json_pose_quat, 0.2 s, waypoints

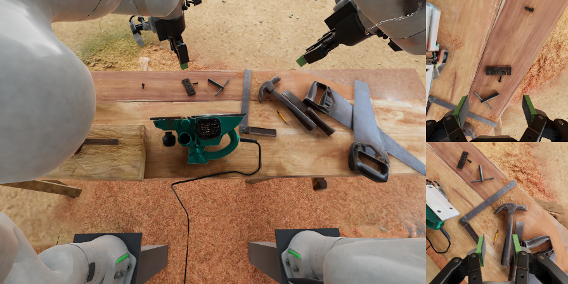R 512 -270 273, 30 32 -90, 73 -68 0, 45. L 608 96 165, 0 -3 -100, 92 40 -2, 87. Camera 68 5 694, 40 -3 -91, -2 -100 2
{"right": {"position": [0.512, -0.270, 0.273], "rotation": [0.092, -0.893, -0.388, -0.207], "gripper": 0.045}, "left": {"position": [0.608, 0.096, 0.165], "rotation": [0.007, 0.547, 0.837, -0.014], "gripper": 0.087}}

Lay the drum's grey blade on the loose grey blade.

{"left": {"position": [0.608, 0.099, 0.170], "rotation": [-0.001, 0.543, 0.840, -0.002], "gripper": 0.088}}
